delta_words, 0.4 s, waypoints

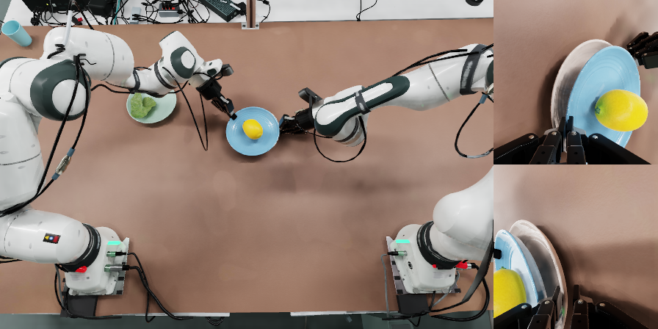R 110 999 542, -69 72 6, 72 69 -4, 18. L -68 973 592, 56 74 -38, 53 -67 -53, 5. Camera 1021, -1 93 38, 100 2 0

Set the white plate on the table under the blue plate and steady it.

R right 43 up 49 near 5 tipaway 0 open 16 L right 4 up 4 away 4 tipnear 1 tipleft 2 close 5
